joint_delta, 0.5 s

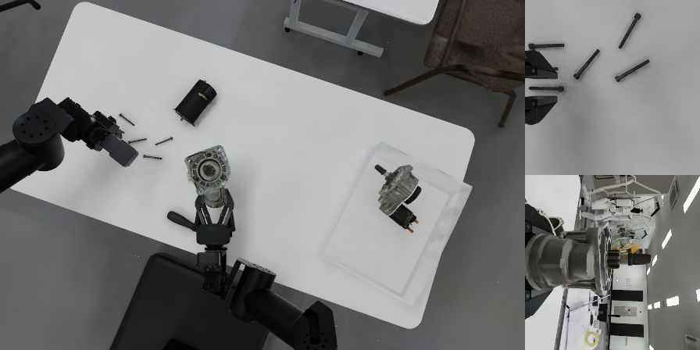R joints -51 -20 119 -79 -46 -43 -66, 443 33 142, 93 36 1, 36 -93 1, 48. L joints -58 52 -84 -74 -11 7 -65, 479 351 56, 0 0 -100, -96 29 0, 20. Camera 430 -98 1156, 9 4 -99, 36 -93 0

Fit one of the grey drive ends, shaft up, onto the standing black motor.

R558552452572520514522457 L500500500500500500500499
